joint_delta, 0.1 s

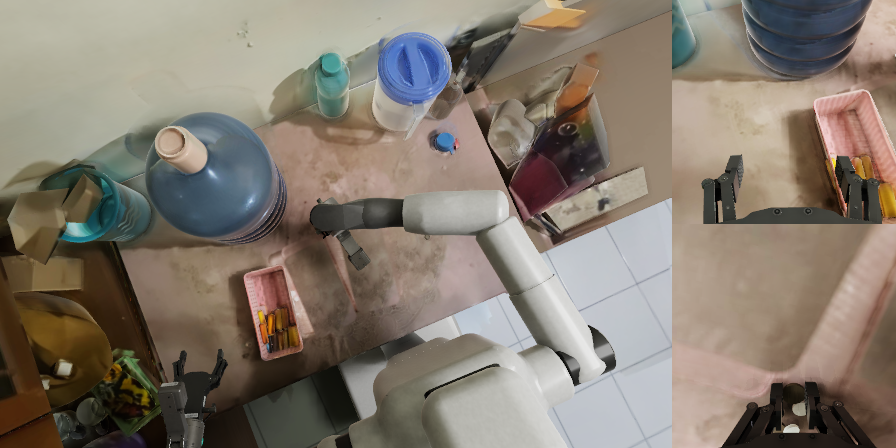R joints 84 -5 -113 -59 -13 -37 60, 422 57 11, 0 0 -100, -25 97 0, 17. L joints 75 32 -84 -127 -53 33 -52, 259 438 255, 76 -29 -59, -37 -93 -1, 72. Camera 302 96 1226, 10 -4 -99, -40 -92 -1

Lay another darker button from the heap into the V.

R504501501496505501507493
